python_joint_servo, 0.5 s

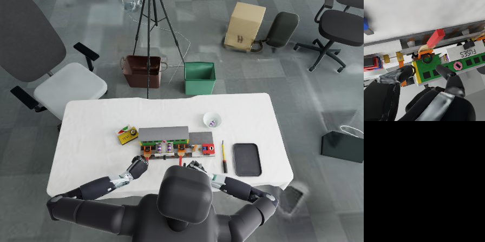R joints -43 -54 66 -116 104 1 10, 302 -46 94, 79 38 -48, -28 92 28, 38, tips 17 12 127, 21 79 147, 6 39 86, -11 34 83, -29 33 81. L joints -15 62 -46 -124 -95 17 -18, 290 202 119, 76 4 -65, 43 -78 45, 0, tips -35 23 127, -30 58 142, -11 34 85, 6 36 82, 22 39 80. Camera -10 -12 1197, 46 2 -89, 7 -100 2
right.servo_j([-0.748, -0.948, 1.146, -2.021, 1.824, 0.011, 0.181])
right.gripper.move(0.038)
right.move_thumb(0.017, 0.012, 0.127)
right.move_index(0.021, 0.079, 0.147)
right.move_middle(0.006, 0.039, 0.086)
right.move_ring(-0.011, 0.034, 0.083)
right.move_little(-0.029, 0.033, 0.081)
left.servo_j([-0.255, 1.075, -0.801, -2.171, -1.653, 0.300, -0.314])
left.gripper.move(0.000)
left.move_thumb(-0.035, 0.023, 0.127)
left.move_index(-0.030, 0.058, 0.142)
left.move_middle(-0.011, 0.034, 0.085)
left.move_ring(0.006, 0.036, 0.082)
left.move_little(0.022, 0.039, 0.080)

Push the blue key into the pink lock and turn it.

right.servo_j([-0.519, -1.089, 1.228, -1.992, 2.098, 0.388, -0.007])
right.gripper.move(0.046)
right.move_index(0.021, 0.078, 0.147)
left.servo_j([-0.243, 0.955, -0.783, -2.129, -1.588, 0.374, -0.296])
left.move_thumb(-0.034, 0.022, 0.127)
left.move_index(-0.030, 0.057, 0.142)
